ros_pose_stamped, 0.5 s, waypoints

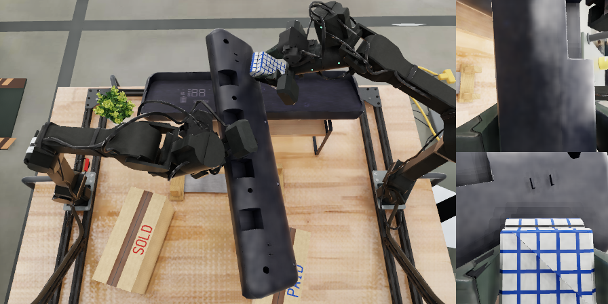R 202 -64 357, 19 85 -49, 98 -19 7, 54. L 2 -18 352, 42 -72 -55, 0 -61 79, 56. Camera -305 13 1015, 41 0 -91, 0 -100 0
right_pose: {position: {x: 0.2019, y: -0.0637, z: 0.3570}, orientation: {x: -0.653, y: -0.563, z: -0.408, w: 0.301}}
right_gripper: {position: 0.0540}
left_pose: {position: {x: 0.0024, y: -0.0175, z: 0.3522}, orientation: {x: 0.876, y: 0.093, z: 0.193, w: 0.432}}
left_gripper: {position: 0.0558}

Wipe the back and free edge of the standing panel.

right_pose: {position: {x: 0.2594, y: -0.0557, z: 0.3579}, orientation: {x: -0.669, y: -0.547, z: -0.406, w: 0.297}}
right_gripper: {position: 0.0399}
left_gripper: {position: 0.0399}
